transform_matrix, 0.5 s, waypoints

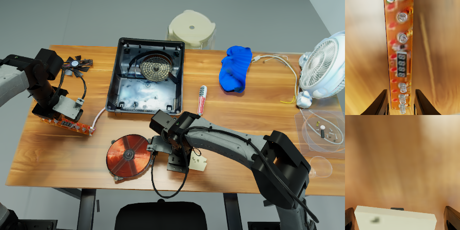R 240 -82 15, -1 -2 -100, 99 -16 0, 87. L 357 320 84, -2 1 -100, -96 27 2, 26. Camera -1 -29 818, 45 -3 -89, 1 -100 4
right matrix: 0.163 0.987 -0.007 0.240 0.986 -0.163 -0.017 -0.082 -0.018 -0.004 -1.000 0.015; gripper: 0.087
left matrix: -0.275 -0.961 -0.019 0.357 -0.962 0.274 0.008 0.320 -0.003 0.021 -1.000 0.084; gripper: 0.026

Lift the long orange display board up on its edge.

right matrix: 0.164 0.986 -0.012 0.240 0.986 -0.164 -0.016 -0.081 -0.017 -0.009 -1.000 0.039; gripper: 0.088
left matrix: -0.274 -0.962 -0.012 0.354 -0.962 0.274 0.007 0.316 -0.003 0.014 -1.000 0.034
